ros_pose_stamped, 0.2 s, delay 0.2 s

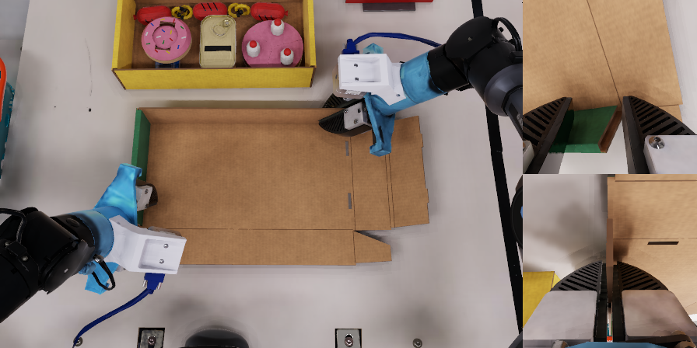R 400 -130 166, -2 62 -78, -100 0 3, 2. L 240 148 180, 29 -13 -95, -90 30 -32, 42. Camera 122 -29 834, 27 1 -96, 0 -100 -1
right_pose: {position: {x: 0.3997, y: -0.1297, z: 0.1664}, orientation: {x: -0.664, y: 0.672, z: 0.241, w: 0.224}}
right_gripper: {position: 0.0025}
left_pose: {position: {x: 0.2396, y: 0.1476, z: 0.1802}, orientation: {x: -0.573, y: 0.803, z: -0.140, w: 0.080}}
left_gripper: {position: 0.0418}

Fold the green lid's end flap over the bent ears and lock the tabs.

right_pose: {position: {x: 0.3999, y: -0.1296, z: 0.1664}, orientation: {x: -0.664, y: 0.672, z: 0.241, w: 0.225}}
right_gripper: {position: 0.0000}
left_pose: {position: {x: 0.2438, y: 0.1458, z: 0.1751}, orientation: {x: -0.562, y: 0.812, z: -0.136, w: 0.078}}
left_gripper: {position: 0.0433}
